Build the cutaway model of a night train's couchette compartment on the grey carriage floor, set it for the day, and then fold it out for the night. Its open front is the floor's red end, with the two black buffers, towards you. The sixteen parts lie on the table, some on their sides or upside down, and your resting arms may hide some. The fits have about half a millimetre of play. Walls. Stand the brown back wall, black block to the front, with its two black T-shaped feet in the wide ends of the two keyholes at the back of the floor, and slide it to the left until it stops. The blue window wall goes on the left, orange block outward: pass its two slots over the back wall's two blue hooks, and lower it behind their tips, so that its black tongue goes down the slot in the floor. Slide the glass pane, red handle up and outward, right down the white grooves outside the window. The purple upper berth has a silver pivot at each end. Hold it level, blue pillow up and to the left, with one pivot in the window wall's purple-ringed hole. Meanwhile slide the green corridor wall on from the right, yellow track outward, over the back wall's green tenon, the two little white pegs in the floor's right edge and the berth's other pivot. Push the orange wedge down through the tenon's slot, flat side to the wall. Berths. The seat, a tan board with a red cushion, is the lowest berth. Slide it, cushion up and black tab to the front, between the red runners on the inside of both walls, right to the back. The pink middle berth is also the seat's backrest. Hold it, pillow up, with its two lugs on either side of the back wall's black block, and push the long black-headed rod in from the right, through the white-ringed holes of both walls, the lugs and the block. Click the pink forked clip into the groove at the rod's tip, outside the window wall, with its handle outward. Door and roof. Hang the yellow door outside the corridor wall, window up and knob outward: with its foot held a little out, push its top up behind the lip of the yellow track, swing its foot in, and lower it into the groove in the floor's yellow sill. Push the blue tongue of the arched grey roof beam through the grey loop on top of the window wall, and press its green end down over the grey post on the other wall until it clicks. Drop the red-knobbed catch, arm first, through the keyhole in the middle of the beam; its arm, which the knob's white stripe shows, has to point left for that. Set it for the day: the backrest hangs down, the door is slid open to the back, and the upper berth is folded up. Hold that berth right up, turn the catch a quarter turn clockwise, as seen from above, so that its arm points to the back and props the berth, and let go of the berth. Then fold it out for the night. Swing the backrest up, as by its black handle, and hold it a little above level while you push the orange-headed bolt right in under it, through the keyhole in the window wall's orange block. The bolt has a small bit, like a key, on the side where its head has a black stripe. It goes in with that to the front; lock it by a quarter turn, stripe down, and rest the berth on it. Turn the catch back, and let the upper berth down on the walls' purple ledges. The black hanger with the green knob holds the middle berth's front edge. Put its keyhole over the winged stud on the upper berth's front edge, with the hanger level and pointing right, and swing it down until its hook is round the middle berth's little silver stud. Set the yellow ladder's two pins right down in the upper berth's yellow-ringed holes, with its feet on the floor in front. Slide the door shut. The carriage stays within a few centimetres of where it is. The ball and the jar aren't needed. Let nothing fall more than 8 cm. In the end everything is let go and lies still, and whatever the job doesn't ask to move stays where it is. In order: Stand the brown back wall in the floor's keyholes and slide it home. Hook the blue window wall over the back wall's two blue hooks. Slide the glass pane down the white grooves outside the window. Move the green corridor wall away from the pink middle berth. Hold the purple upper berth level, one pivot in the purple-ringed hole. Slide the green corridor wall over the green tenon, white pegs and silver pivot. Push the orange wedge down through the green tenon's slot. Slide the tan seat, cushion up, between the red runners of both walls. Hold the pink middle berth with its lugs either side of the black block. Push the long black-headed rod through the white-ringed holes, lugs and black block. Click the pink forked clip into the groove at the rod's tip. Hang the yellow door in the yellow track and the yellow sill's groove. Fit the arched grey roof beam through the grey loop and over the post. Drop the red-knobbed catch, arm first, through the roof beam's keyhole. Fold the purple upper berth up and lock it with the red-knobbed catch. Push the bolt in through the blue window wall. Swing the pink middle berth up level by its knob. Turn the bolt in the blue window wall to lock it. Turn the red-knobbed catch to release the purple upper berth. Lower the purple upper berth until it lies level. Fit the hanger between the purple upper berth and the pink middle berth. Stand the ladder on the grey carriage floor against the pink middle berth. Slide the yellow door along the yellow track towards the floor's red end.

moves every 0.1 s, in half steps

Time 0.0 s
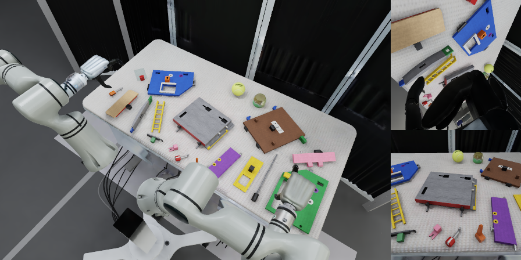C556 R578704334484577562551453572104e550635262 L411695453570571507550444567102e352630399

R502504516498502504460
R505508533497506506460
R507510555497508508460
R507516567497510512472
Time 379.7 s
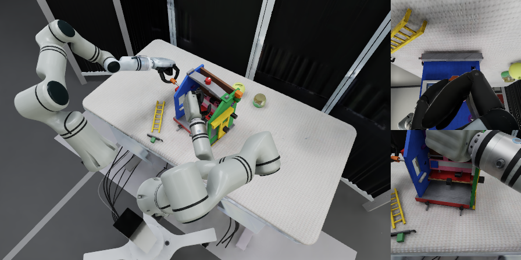C556 R510690412554559560438480576035e545649330 L473711461553568449570499572018e391621422

R495568514492506481500 L500502496
R501566506496508481500 L500502496
R506564499498508484500 L500502498
R507558495499506486500 L502502498
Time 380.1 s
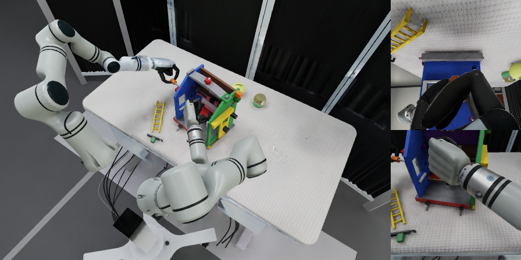C556 R511703413565553555440490580035e539657332 L473712460553568449570499572018e392621422

R504530496501504492500
R502522500
R508524505500502498500
R506528503
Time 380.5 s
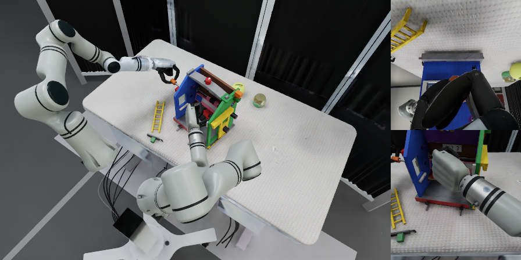C556 R513709414567551553442492581035e536661331 L473712460553568449570499572018e392621422

R502524502500500498500
R502518502
R500514502
R500512502
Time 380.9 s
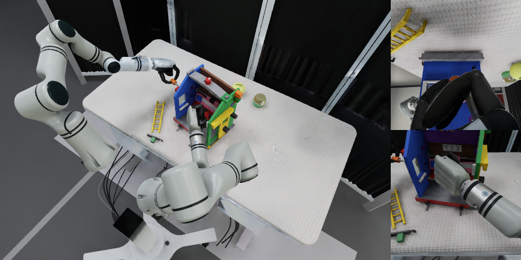C556 R514712414568550553442492581035e535663331 L473712460553568449570499572018e392621422

R500512502
R502512502
R500512502
R498508502
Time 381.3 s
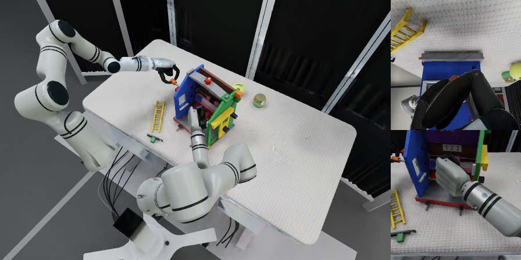C556 R515714415568550553442492581035e534664331 L473712460553568449570499572018e392621422

R496504500
R496500500
R496500500
R496500500
R496500500
R496500500
hold
L502500496
L507502493498500498490
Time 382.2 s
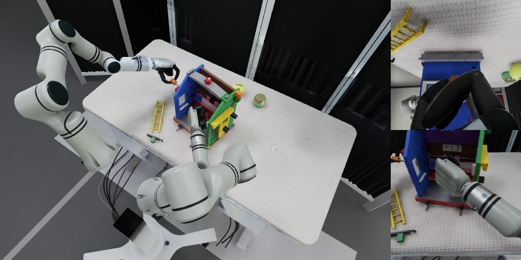C556 R514714415568550554442492581035e534665331 L473712460553568449570499572018e392621422

L511502489494500495490
L511502489494500495490
L509500493
L509500491498500498490
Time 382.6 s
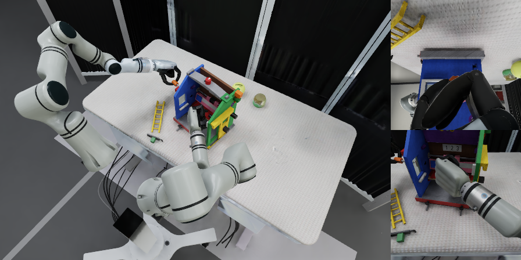C556 R514714415568550554442492581035e534665331 L475712458555565447570499572018e392622422

L513500489496500496490
L511500489
L507500493
L507498495
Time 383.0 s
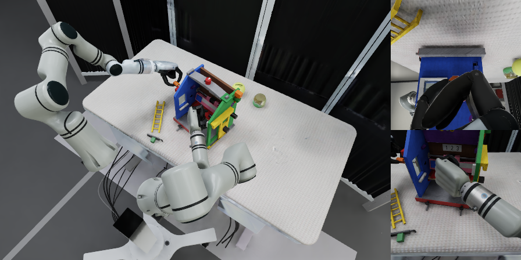C556 R514714415568550554442492581035e534665331 L477712457556564447570499572018e393623422

L507500493
L507500493
L505500492
L505500492
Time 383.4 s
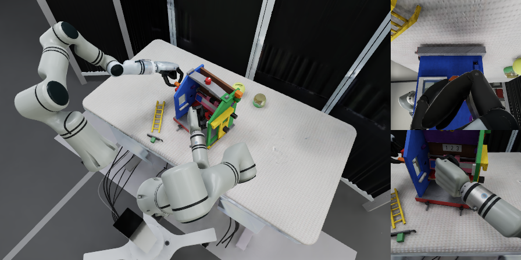C556 R514714415568550554442492581035e534665331 L478712456556564447570499572018e394622423

L505500492
L507500493
L507500493
L507500493
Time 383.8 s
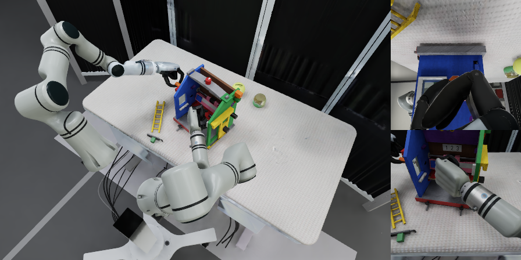C556 R514714415568550554442492581035e534665331 L478712455556564447569499572018e394622423

L500500500
hold
hold
hold
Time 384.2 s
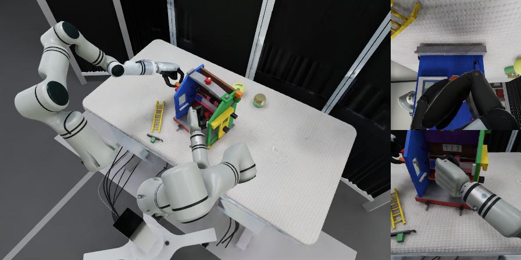C556 R514714415568550554442492581035e534665331 L479712455555564446570499572018e394622423

hold
L502500498
L504500496
L502500496
L502500496
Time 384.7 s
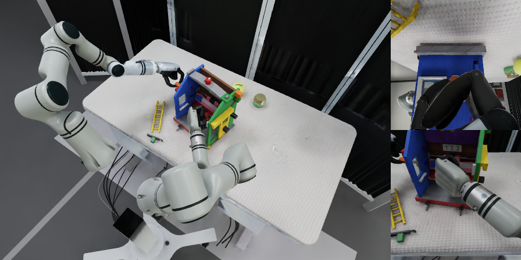C556 R514714415568550554442492581035e534665331 L479712455556563446570499572018e394622423

L502500496
hold
hold
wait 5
L500500498
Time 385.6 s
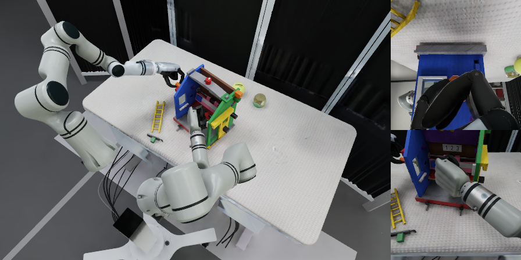C556 R514714415568550554442492581035e534665331 L479712455556563446570499572018e395622423

L502500496500498498490
L504500496
L505500494
L505500494
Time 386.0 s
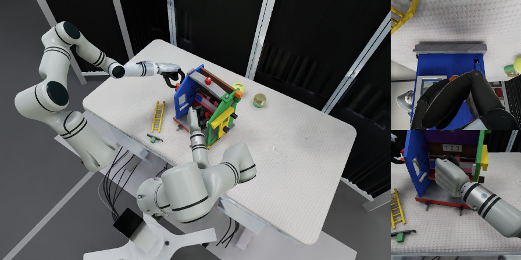C556 R514714415568550554442492581035e534665331 L480712454557563447569499572018e395623423

L505500494
L504500496
L507500495
L507500493
